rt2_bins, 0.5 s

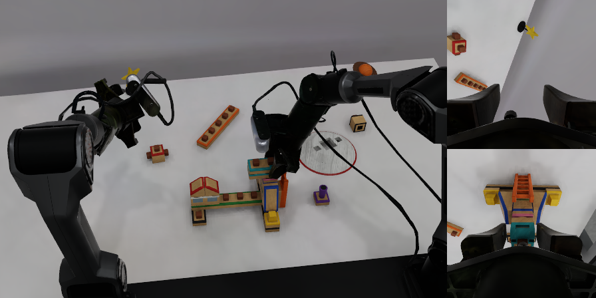R 293 -41 135, 1 35 -94, -100 0 -1, 43. L 404 259 237, 84 -19 -51, 54 37 76, 53. Camera -489 151 1047, 68 -7 -73, -11 -99 0

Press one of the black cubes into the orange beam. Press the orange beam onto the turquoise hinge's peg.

0 129 127 138 128 128 128 144 149 126 123 121 137 138 118
